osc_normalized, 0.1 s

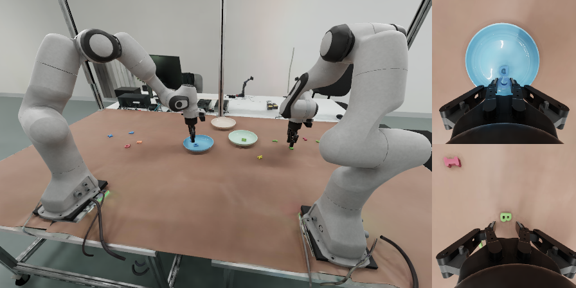R 553 -487 43, 0 0 -100, -100 -8 0, 49. L 466 130 64, -1 0 -100, -91 -40 1, 28. Camera -470 -168 625, 84 13 -53, 16 -99 0

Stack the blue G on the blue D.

[0.000, -0.038, -0.017, 0.000, 0.000, 0.000, -0.15, 0.019, -0.043, -0.021, 0.000, 0.000, 0.000, 1.00]
